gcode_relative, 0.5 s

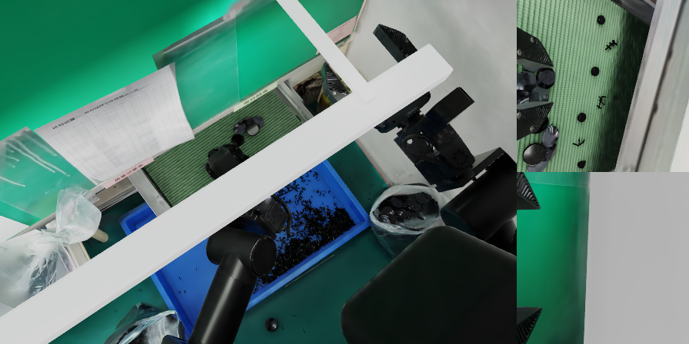R 438 -223 609, 99 6 14, 5 -100 5, 103. L 517 -4 218, 79 -3 -62, 10 -98 18, 42. Camera 172 120 1214, 25 -17 -95, -56 -83 0

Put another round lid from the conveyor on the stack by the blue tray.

T2 G91 G1 X16.1 Y4.8 Z-15.1 A-2.1 B-0.6 C-9.5 S42.4
